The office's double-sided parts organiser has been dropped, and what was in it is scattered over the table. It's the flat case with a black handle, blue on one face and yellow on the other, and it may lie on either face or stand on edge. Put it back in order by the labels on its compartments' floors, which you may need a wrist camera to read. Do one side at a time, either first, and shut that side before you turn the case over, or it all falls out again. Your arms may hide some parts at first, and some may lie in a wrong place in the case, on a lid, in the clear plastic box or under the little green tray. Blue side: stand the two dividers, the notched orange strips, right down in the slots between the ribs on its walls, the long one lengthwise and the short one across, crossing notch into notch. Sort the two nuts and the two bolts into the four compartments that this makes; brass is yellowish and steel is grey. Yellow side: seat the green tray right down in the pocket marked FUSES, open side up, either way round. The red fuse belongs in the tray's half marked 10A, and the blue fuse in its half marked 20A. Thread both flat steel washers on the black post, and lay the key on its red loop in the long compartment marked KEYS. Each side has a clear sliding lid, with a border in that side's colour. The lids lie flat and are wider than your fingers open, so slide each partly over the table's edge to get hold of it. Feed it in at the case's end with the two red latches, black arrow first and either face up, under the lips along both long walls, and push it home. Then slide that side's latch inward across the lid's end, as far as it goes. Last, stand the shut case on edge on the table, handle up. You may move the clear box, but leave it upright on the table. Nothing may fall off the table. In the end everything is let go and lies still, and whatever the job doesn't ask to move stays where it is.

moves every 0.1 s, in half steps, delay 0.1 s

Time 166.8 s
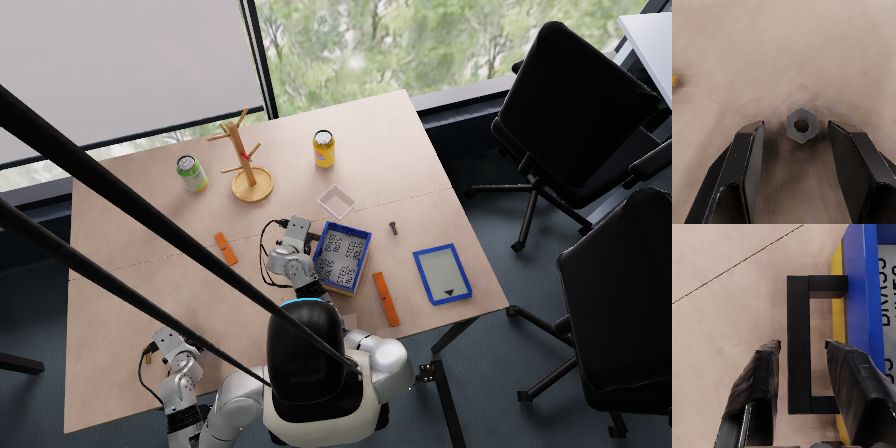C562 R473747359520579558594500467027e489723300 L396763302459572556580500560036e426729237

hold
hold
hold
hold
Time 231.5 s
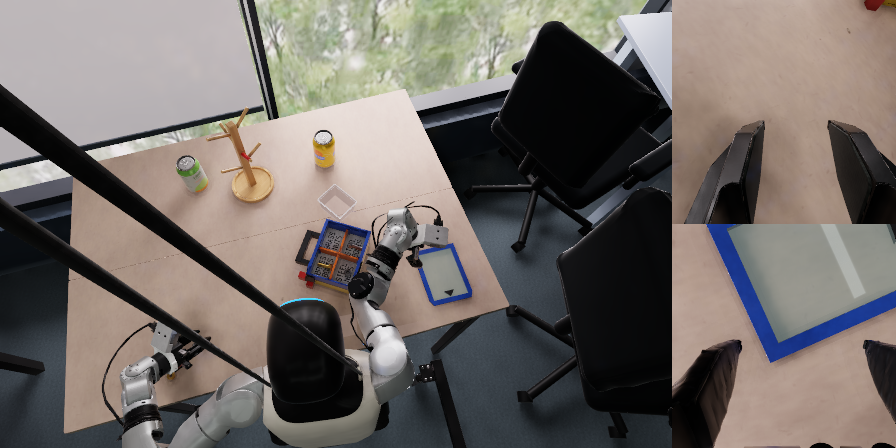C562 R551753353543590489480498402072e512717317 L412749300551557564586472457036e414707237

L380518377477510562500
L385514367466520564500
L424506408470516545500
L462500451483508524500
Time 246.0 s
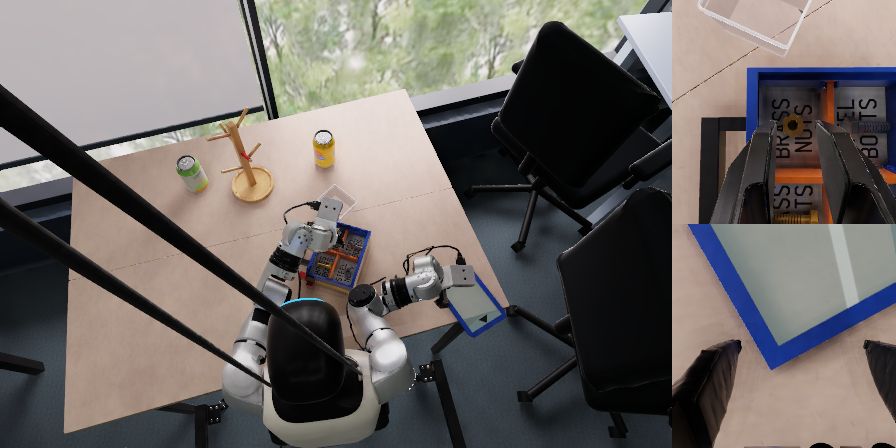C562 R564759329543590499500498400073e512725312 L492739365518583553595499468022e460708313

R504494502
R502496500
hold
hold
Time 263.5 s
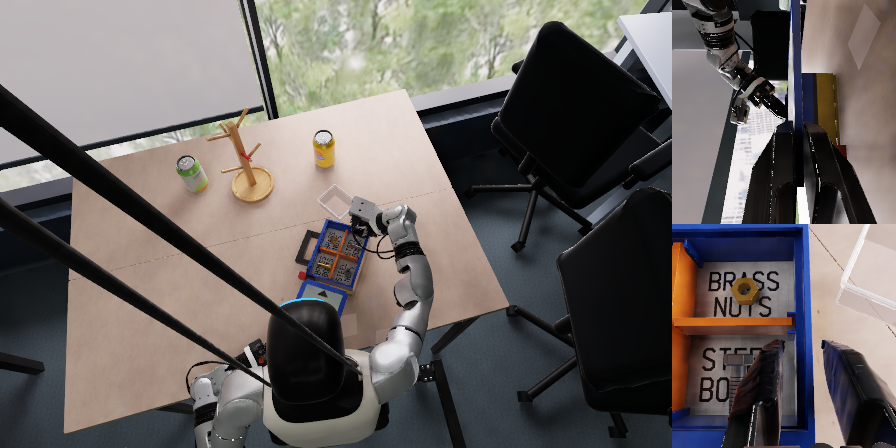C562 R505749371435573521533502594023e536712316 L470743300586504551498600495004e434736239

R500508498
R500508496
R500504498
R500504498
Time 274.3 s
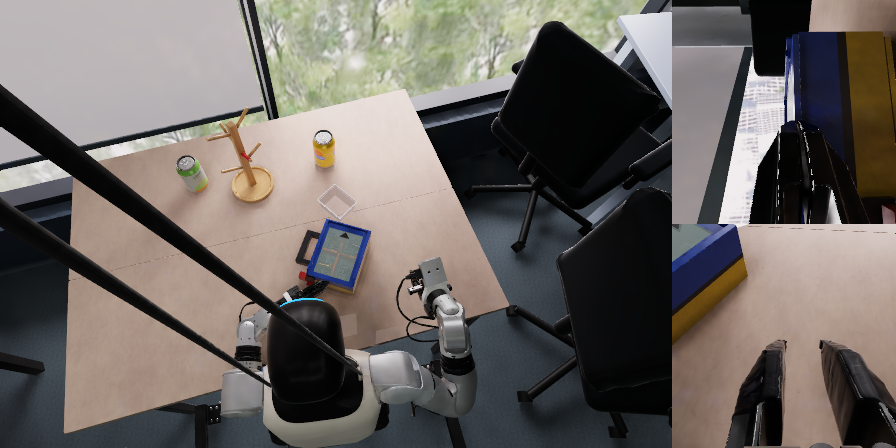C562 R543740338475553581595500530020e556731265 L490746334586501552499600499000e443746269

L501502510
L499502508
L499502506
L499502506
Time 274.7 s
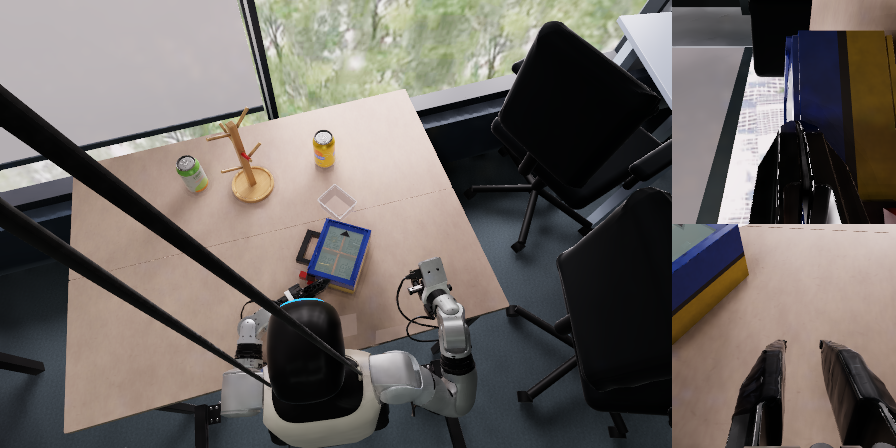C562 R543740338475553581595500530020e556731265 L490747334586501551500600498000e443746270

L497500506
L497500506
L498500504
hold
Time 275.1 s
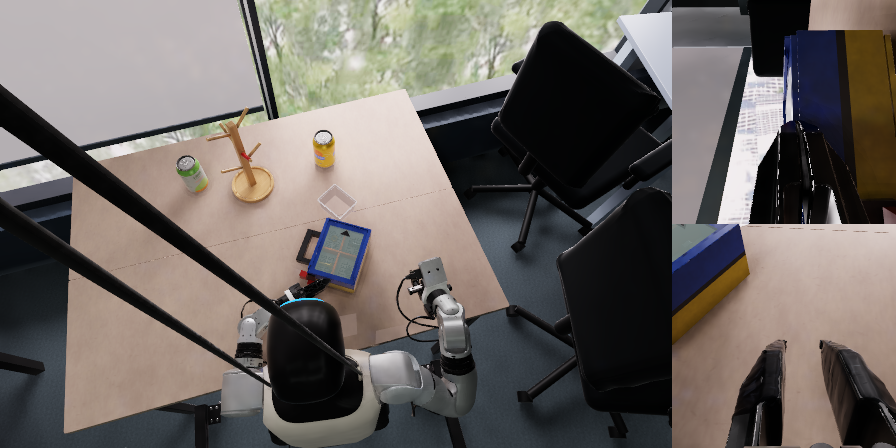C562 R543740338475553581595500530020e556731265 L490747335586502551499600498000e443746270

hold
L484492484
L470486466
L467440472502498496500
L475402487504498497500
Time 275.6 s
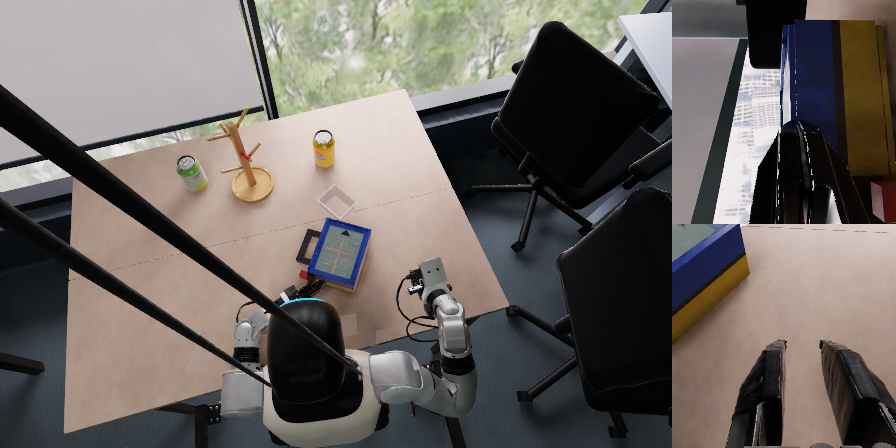C562 R543740338475553581595500530020e556731265 L486746333584504554498600496000e441746268

L437416521505488495500
L394456546502478496500
L405514539500480498500
L443546523502486496500
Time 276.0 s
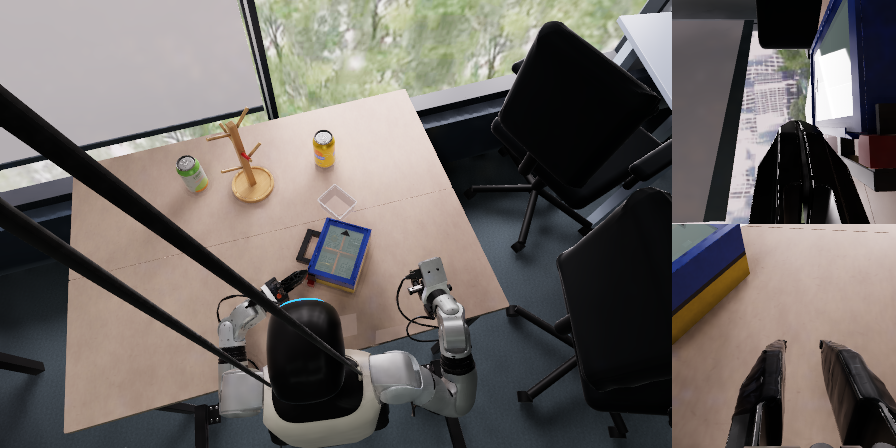C562 R543740338475553581595500530020e556731265 L474736338578502562499600497000e437745269

L473566507502494498500
L479578504500496502500
L488552499
L497526494
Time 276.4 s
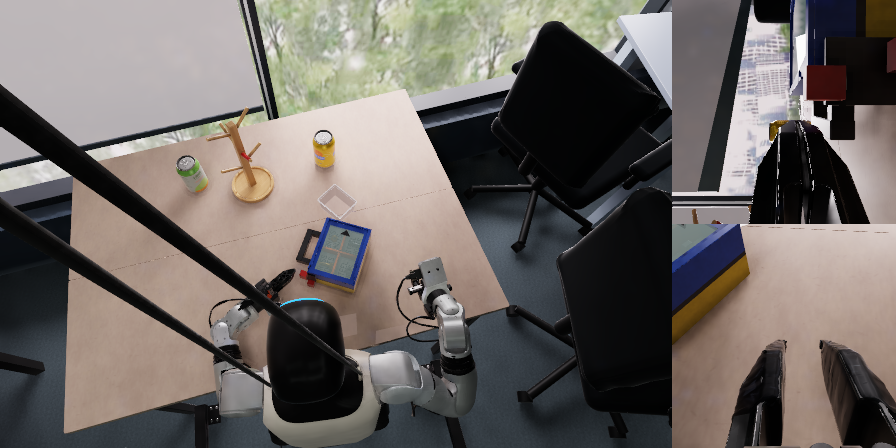C562 R543740338475553581595500530020e556731265 L468744341574501567501600498000e436744269

L503502492
L503498492
L503498492
L503498492
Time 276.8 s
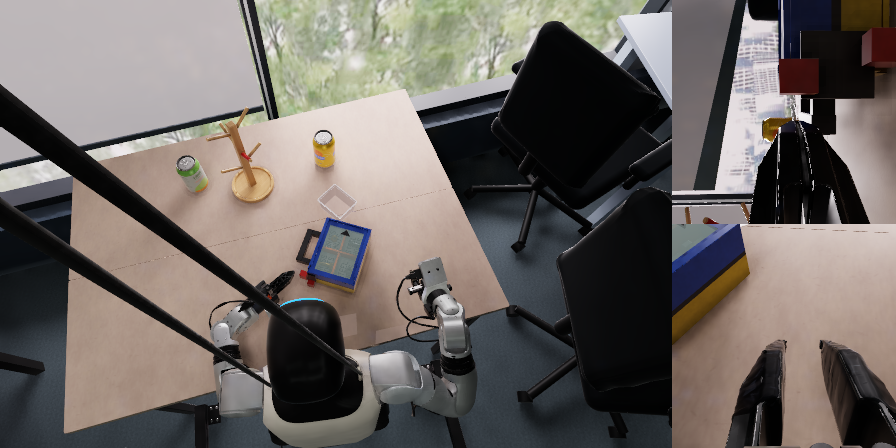C562 R543740338475553581595500530020e556731265 L467748341573502568500600497000e436744269

L503498494
hold
hold
hold
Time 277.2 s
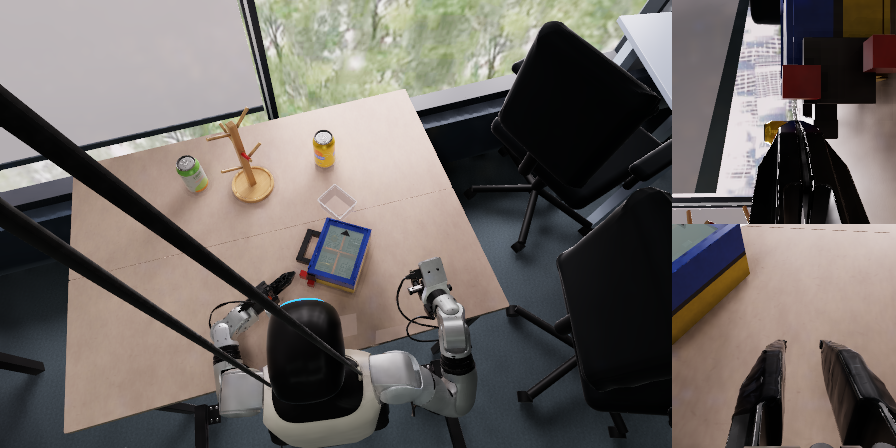C562 R543740338475553581595500530020e556731265 L468748341574501567500600498000e436744269

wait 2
L510496499
L520494498502502502500
L531496496
L535498492
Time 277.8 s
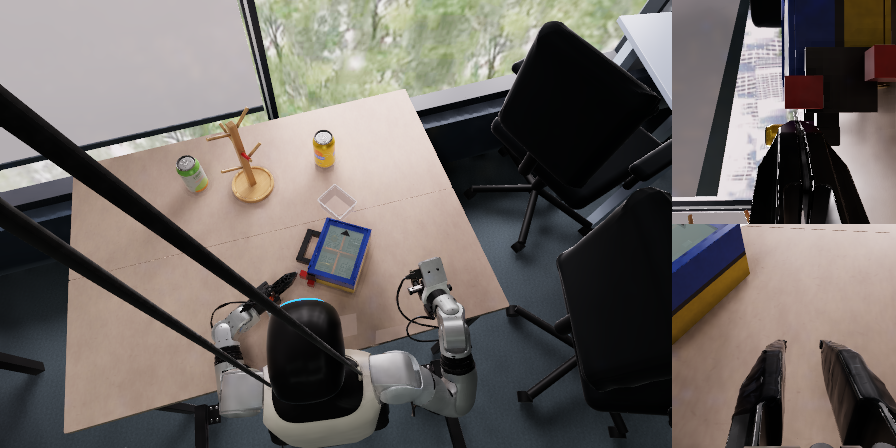C562 R543740338475553581595500530020e556731265 L470747340575501566500600499000e437745269

L529502491
L527502491
L525502493
L525502493
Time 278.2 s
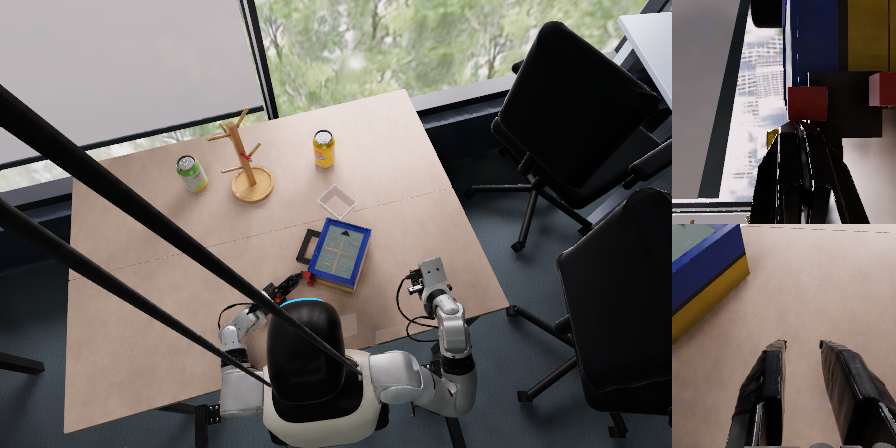C562 R543740338475553581595500530020e556731265 L473747339574501567500600499000e440746267

L519502494
L512502497
L510502497
L510502497
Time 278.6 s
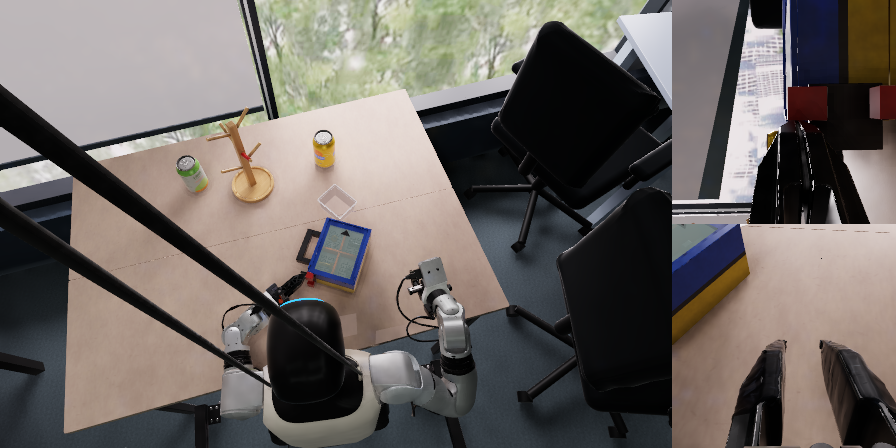C562 R543740338475553581595500530020e556731265 L475747339574501567499600499000e441746267

L510502497
L510502497
L508502497
L506500497
L504500498
hold
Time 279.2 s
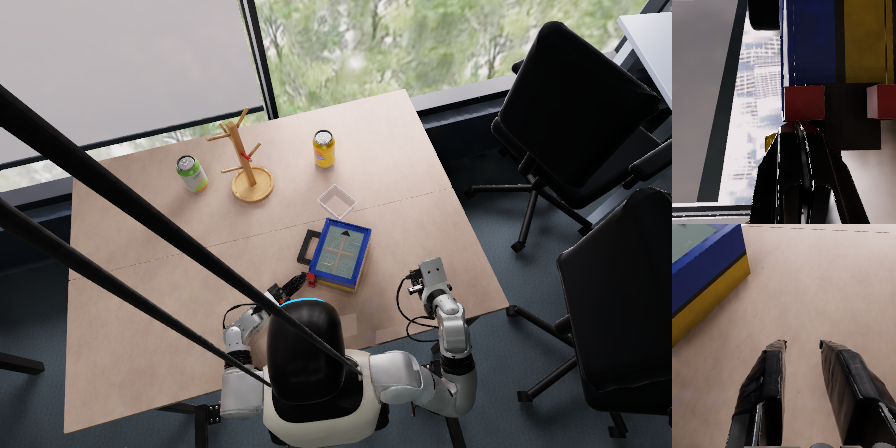C562 R543740338475553581595500530020e556731265 L475747339574502567499600498000e441746267

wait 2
L480494500497500496500
L460488501493498493500
L459474519482496486500
L465464544472490481500
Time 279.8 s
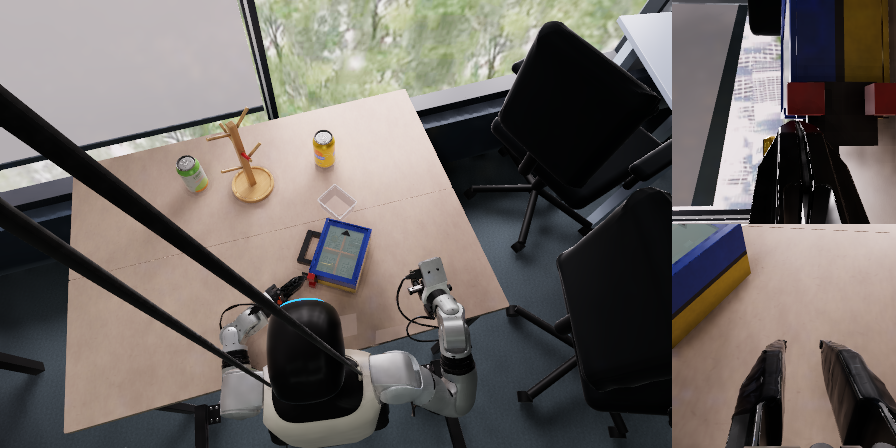C562 R543740338475553581595500530020e556731265 L474747338576503565500600495000e440746267

L477456556465488476500
L477460556461486475500
L472472565445480471500
L467482573431472468500
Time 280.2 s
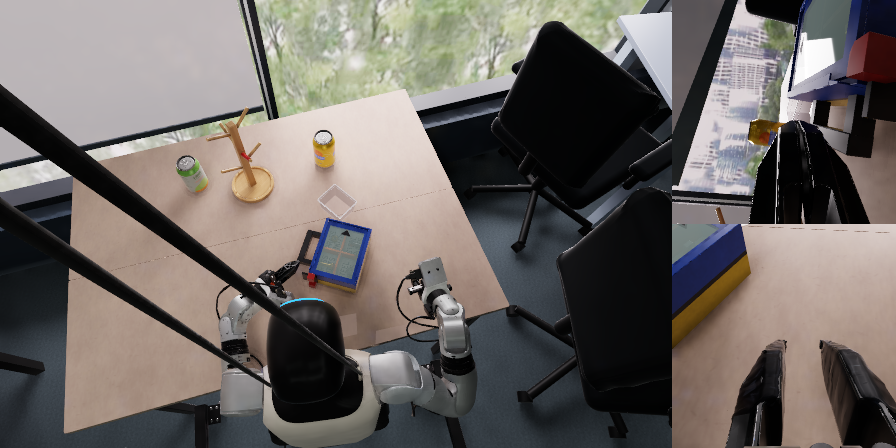C562 R543740338475553581595500530020e556731265 L471740346573508568513596476000e439745274

L467504571419464470500
L471524559414458476500
L476538548414452482500
L481544538415448488500
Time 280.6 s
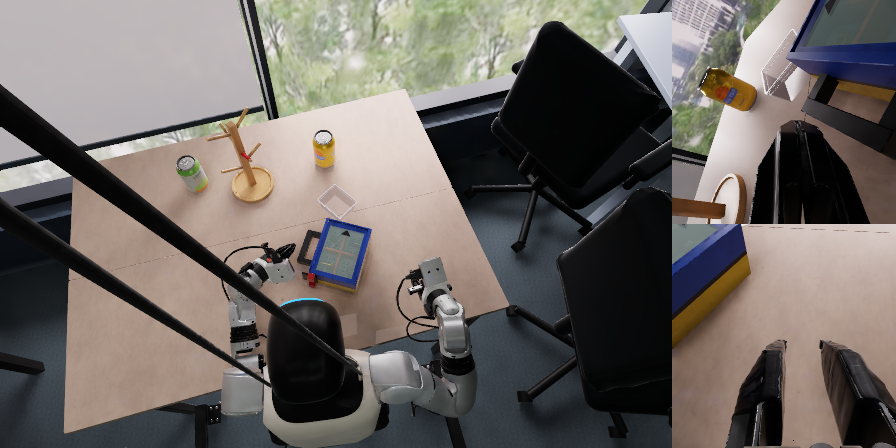C562 R543740338475553581595500530020e556731265 L468741358562529573535573441000e444743282

L491542527418444492500
L495540522420440495500
L500532514424436495500
L501530508424432497500
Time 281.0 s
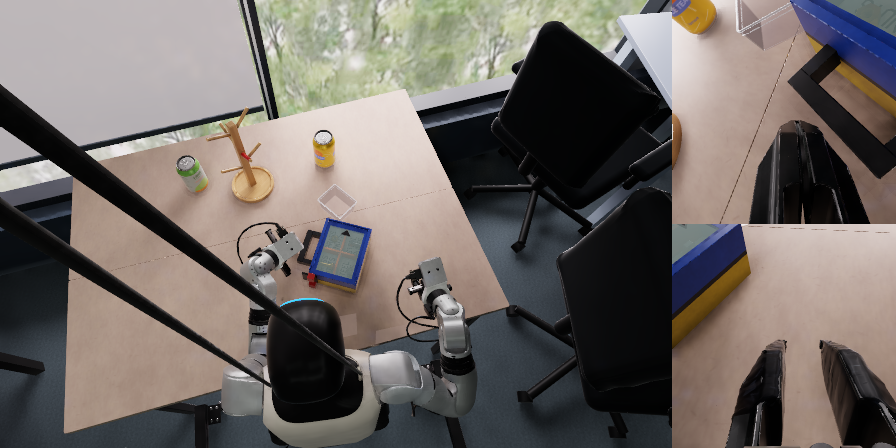C562 R543740338475553581595500530020e556731265 L469746363544559568558539429000e453739292

L500520500438440499500
L497514496452448500500e520444549
L497510494462456501500e514448538
L502504496464460500500
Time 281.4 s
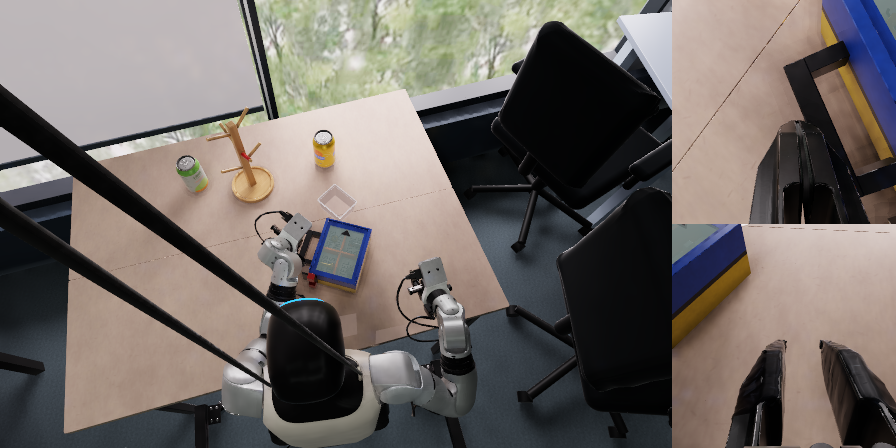C562 R543740338475553581595500530020e556731265 L471748363526580555579515441000e460729303

L500500496466460498500
L501498494468458498500
L497496492468456500500
L499494490468458498500
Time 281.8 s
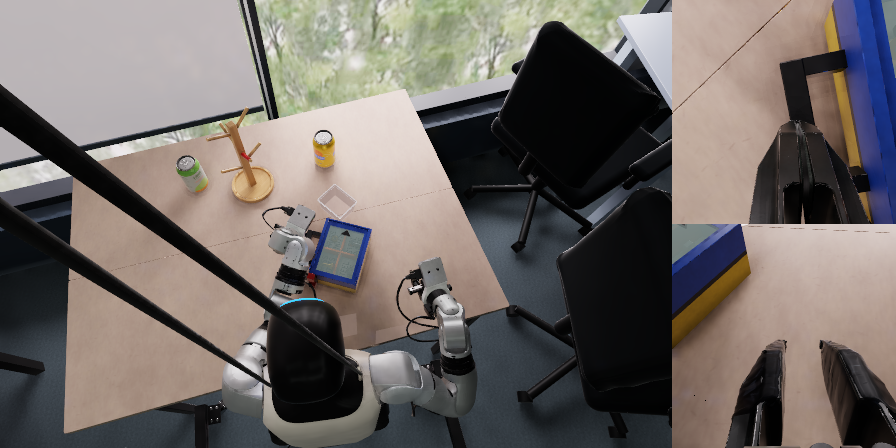C562 R543740338475553581595500530020e556731265 L473747363517589543590504457000e464718308

L499500490476472499500
L495506489486484500500
L491504495496492502500
L492494501
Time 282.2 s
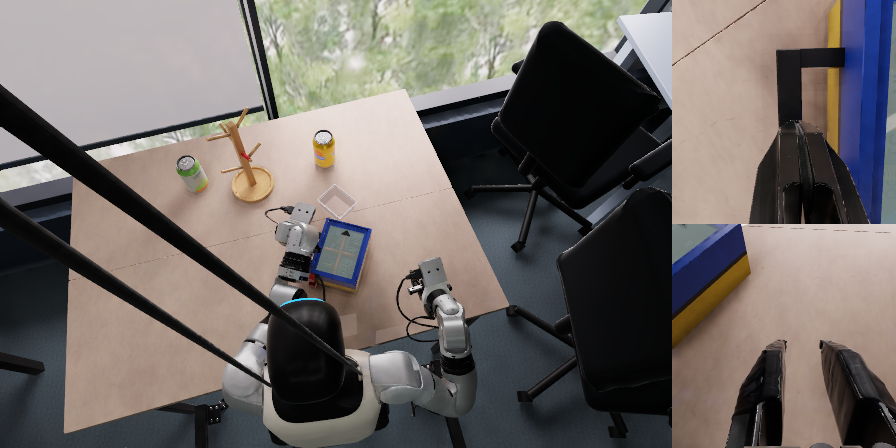C562 R543740338475553581595500530020e556731265 L474748361513593534595498469000e468710311

L492492503
L492490503
L494492503
L494492503
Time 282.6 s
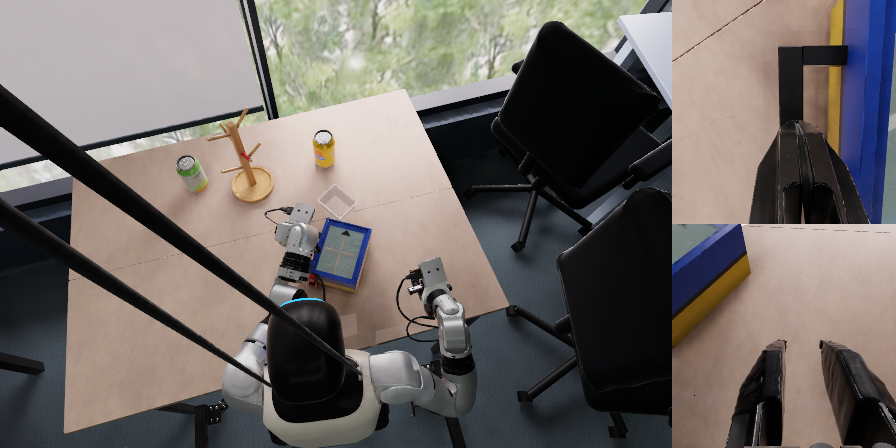C562 R543740338475553581595500530020e556731265 L474748361513593533595498470000e468710310

L498494504
L498496502
hold
hold
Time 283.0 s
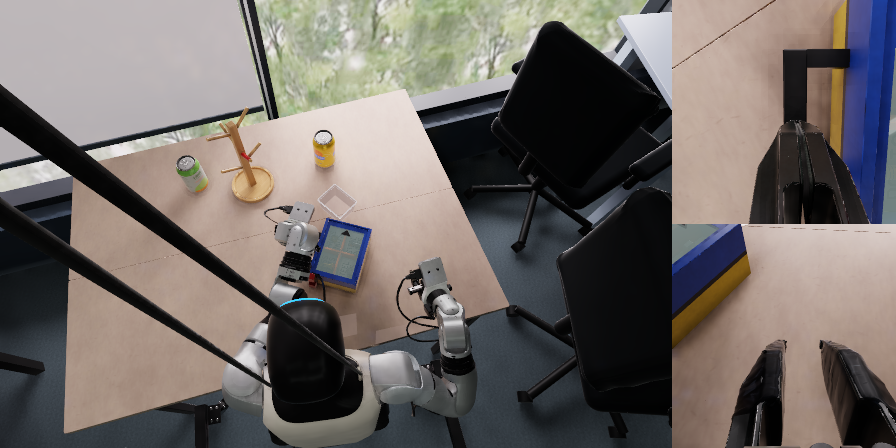C562 R543740338475553581595500530020e556731265 L473747362511593535596499471000e468709311

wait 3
L500502500498500500529
L500502500498500500529
L500502498498502500521
hold
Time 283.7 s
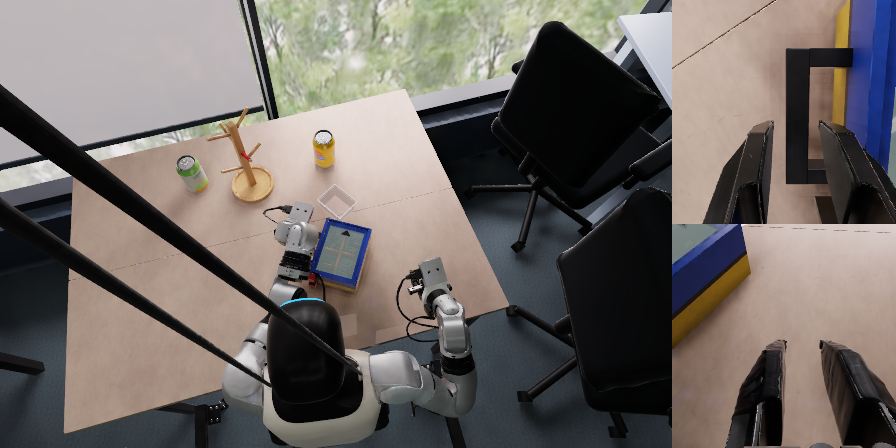C562 R543740338475553581595500530020e556731265 L473747362511593534596499472027e468709311

hold
hold
hold
L501520508
L504538517
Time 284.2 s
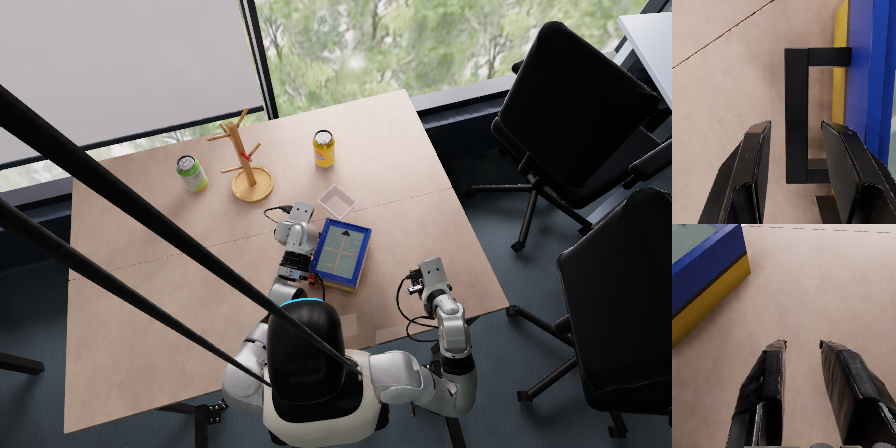C562 R543740338475553581595500530020e556731265 L473747362510593534596500471029e468709311

L510546513
L515544508
L510540503
L508540499
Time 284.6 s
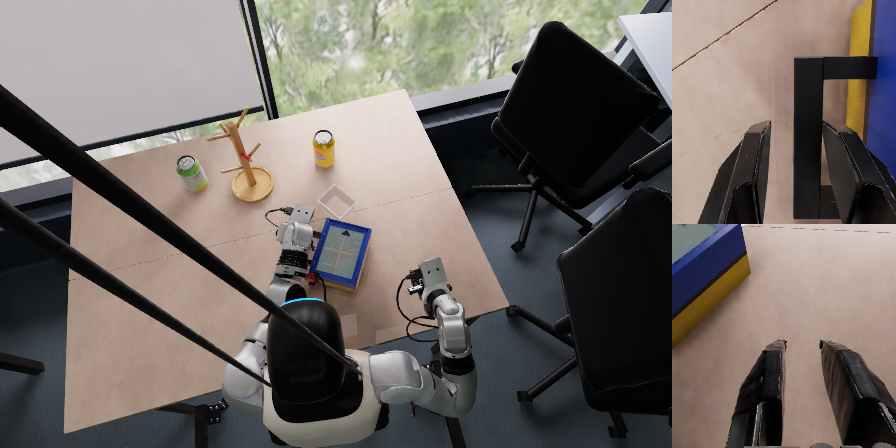C562 R543740338475553581595500530020e556731265 L473754364510593534596500471029e467708311

L508526499
L508512499
L508504499
L506498501
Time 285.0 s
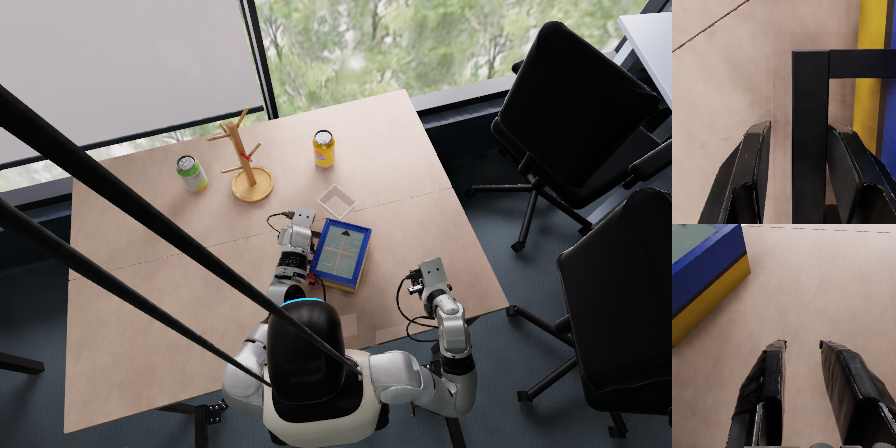C562 R543740338475553581595500530020e556731265 L473758364511594534596500471029e467710311

L506500499
L504498500
L504498500
hold
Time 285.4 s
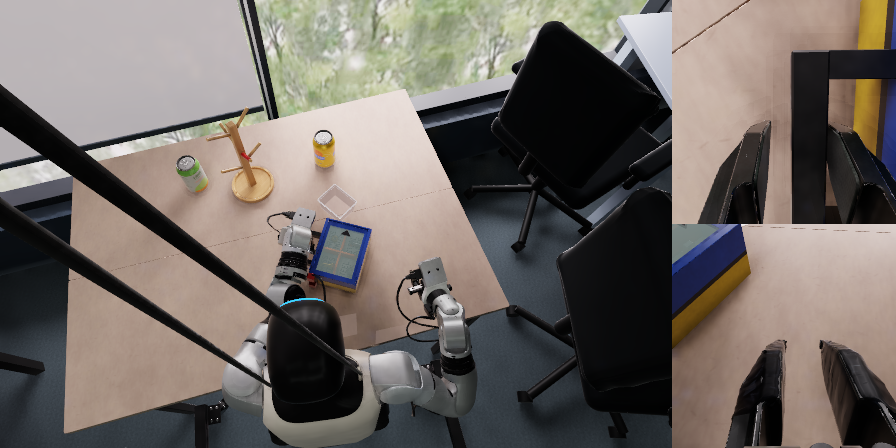C562 R543740338475553581595500530020e556731265 L473758364511594534596500471029e467710311

hold
hold
L502498500500498500472
L504500498500498500472
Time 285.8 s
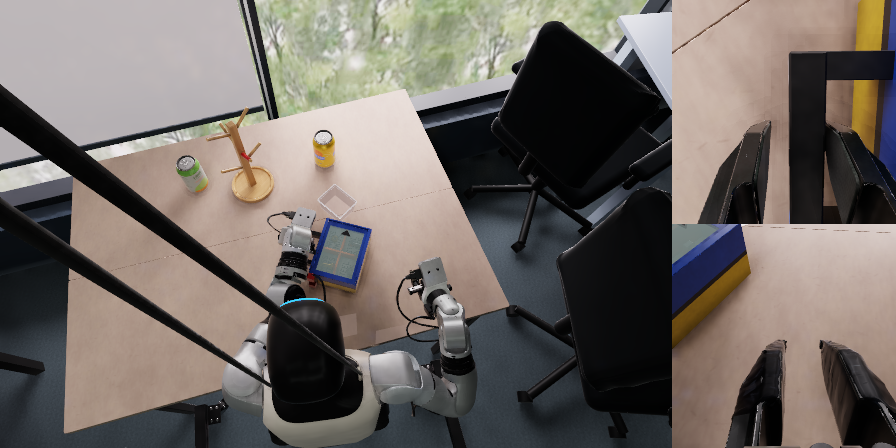C562 R543740338475553581595500530020e556731265 L474758364512593534596499471022e467710311

L500500498500498500485
L500500500500500500486
L498500500500500500486
hold
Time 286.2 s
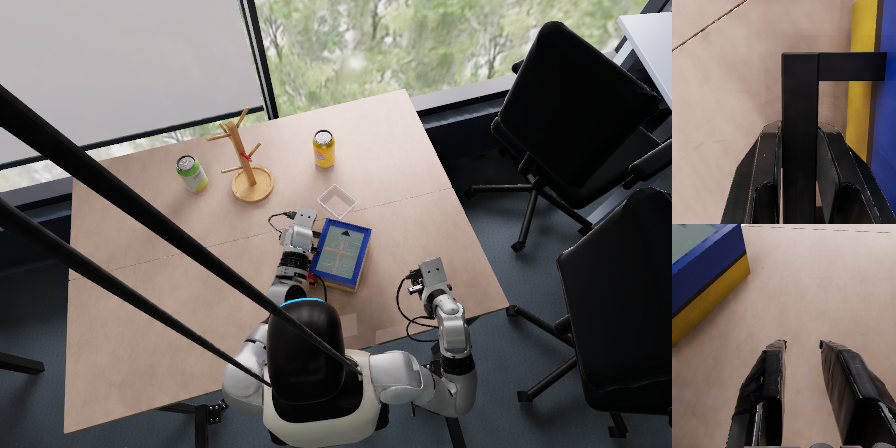C562 R543740338475553581595500530020e556731265 L474758364511593534596499471016e467710311

hold
R500500500500500500509 L498500500500500500514
R500500500500500502509 L500500500500500500513
R500500500500500502505 L500500500500498500510
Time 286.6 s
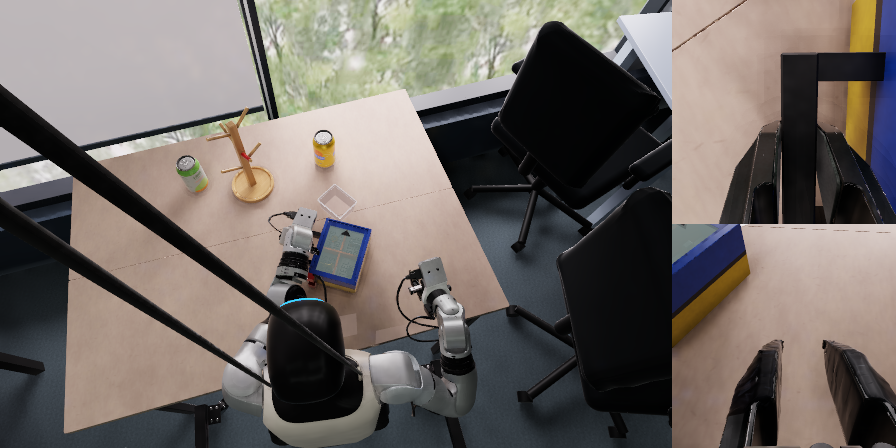C562 R543740338475553581595500530026e556731265 L474758364511593534596499471022e467710311

hold
hold
hold
L498474496
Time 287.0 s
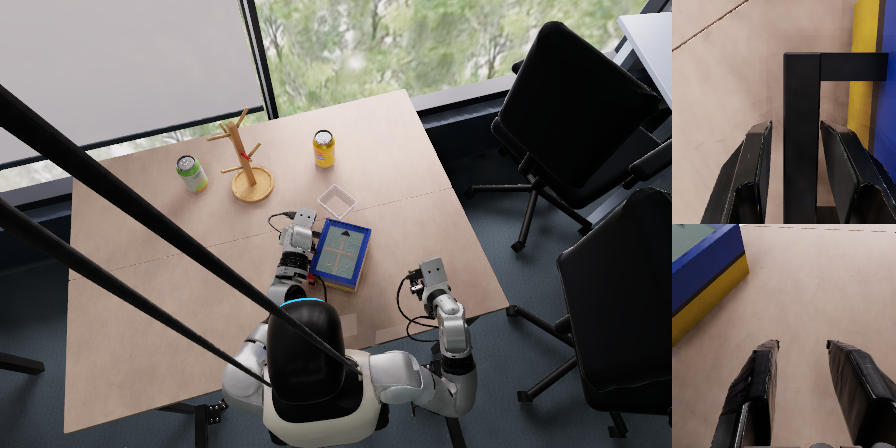C562 R543740338475554581595500530029e555731265 L474758364511593534596499471027e467710311

L497446492
R474494547503512525500 L491440495504500502500
R450488597504526551500 L486448498505502505500
R416494615495528560500 L486458500507502505500
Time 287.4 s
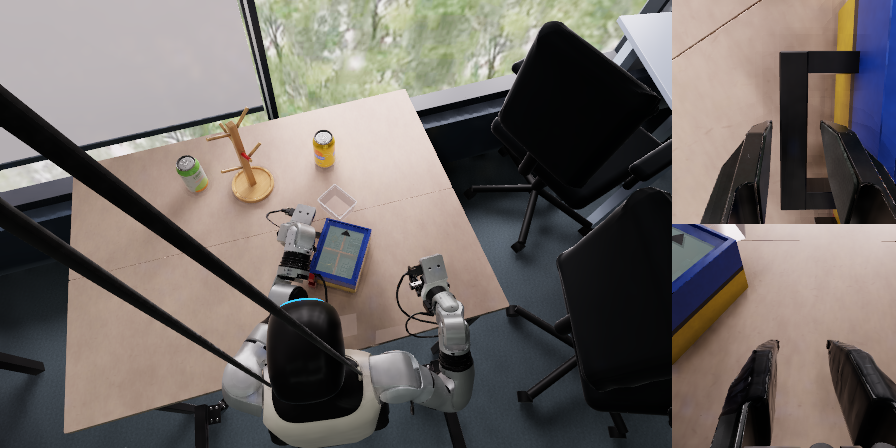C562 R541737344474547584596507525029e552733271 L474751363512593534596498471027e468709311

R399508601482520552500e397524639 L484464498505500505500
R381508585474510535500e391496620 L467464506526508515500
R370500575473504527500 L446462516545516526500
R354496561470502515500 L431452520568526536500e467608460
